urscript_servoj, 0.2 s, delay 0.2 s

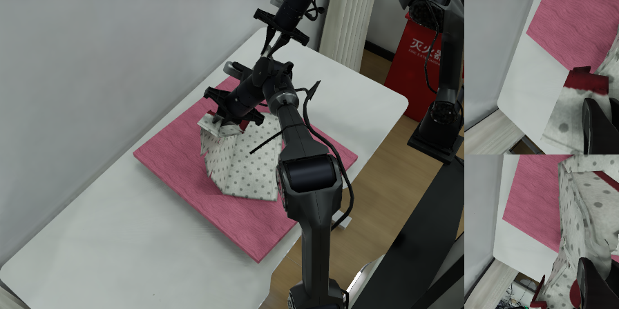R joints 8 108 -96 27 66 68, 427 -149 358, 23 45 -87, -88 -29 -38, 12. L joints -41 110 -97 32 67 13, 403 79 334, 50 16 -85, -77 -38 -52, 12. Camera -43 617 1222, 34 -44 -83, -80 -60 -1
servoj([0.1316, 1.8874, -1.6740, 0.4655, 1.1544, 1.1953]) # right
rq_move(225) # right
servoj([-0.7220, 1.9223, -1.6928, 0.5654, 1.1632, 0.2211]) # left
rq_move(224) # left

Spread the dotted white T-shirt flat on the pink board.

servoj([0.1951, 1.7750, -1.7647, 0.3329, 1.1384, 1.5270]) # right
rq_move(255) # right
servoj([-0.6438, 1.9399, -1.9446, 0.5894, 1.1484, 0.5862]) # left
rq_move(255) # left
